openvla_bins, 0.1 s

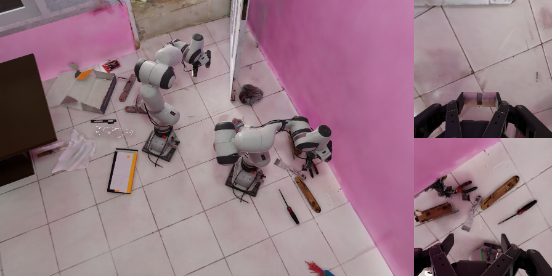R 567 123 2065, -1 45 89, -19 88 -45, 89. L -81 -449 2458, -7 43 90, -2 90 -43, 61. Camera 2214, 1 -45 -90

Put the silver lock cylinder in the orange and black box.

128 128 128 128 128 128 255 95 117 137 127 111 90 60
